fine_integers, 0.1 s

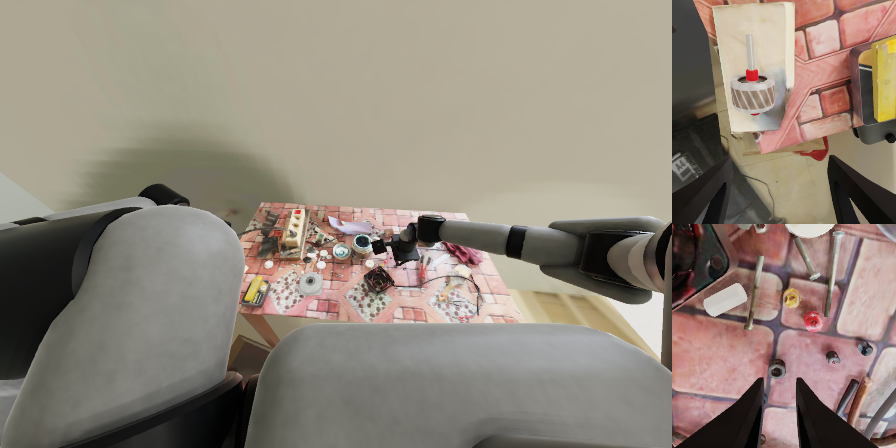R 464 -159 32, 0 4 -100, 100 8 1, 19. L 379 426 127, -1 -1 -100, -39 -92 1, 59. Base. Camera 64 60 633, 70 0 -72, 0 -100 0
46357,-15938,3164,-21130,-22885,-525,1902,37921,42625,12706,30721,-6251,-87,5881,0,0,0

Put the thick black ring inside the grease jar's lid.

46268,-15882,2212,-21114,-22870,-484,2032,37938,42635,12693,30708,-6240,-85,5957,0,0,4
